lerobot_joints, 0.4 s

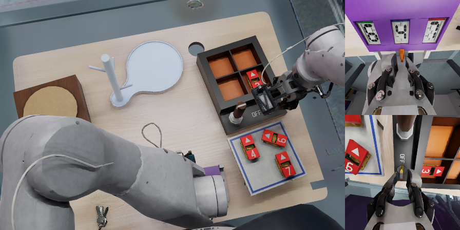R joints 30 -65 -90 -82 -39 -38 -26, 426 -302 73, -5 33 -94, 98 18 0, 23. L joints -21 -101 39 -113 -119 37 15, 195 -23 78, 0 0 -100, -6 -100 0, 19. Camera 128 39 1029, 32 -7 -95, -21 -98 0
{"right_j1.pos": 29.5, "right_j2.pos": -65.0, "right_j3.pos": -90.4, "right_j4.pos": -81.6, "right_j5.pos": -38.8, "right_j6.pos": -37.6, "right_j7.pos": -26.1, "right_grip.pos": 19, "left_j1.pos": -20.7, "left_j2.pos": -100.8, "left_j3.pos": 39.1, "left_j4.pos": -113.1, "left_j5.pos": -119.1, "left_j6.pos": 36.7, "left_j7.pos": 14.5, "left_grip.pos": 15}

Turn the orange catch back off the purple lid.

{"right_j1.pos": 31.8, "right_j2.pos": -67.0, "right_j3.pos": -92.9, "right_j4.pos": -82.7, "right_j5.pos": -38.0, "right_j6.pos": -37.7, "right_j7.pos": -28.0, "right_grip.pos": 19, "left_j1.pos": -18.4, "left_j2.pos": -100.8, "left_j3.pos": 39.7, "left_j4.pos": -111.9, "left_j5.pos": -118.0, "left_j6.pos": 36.8, "left_j7.pos": 15.1, "left_grip.pos": 14}
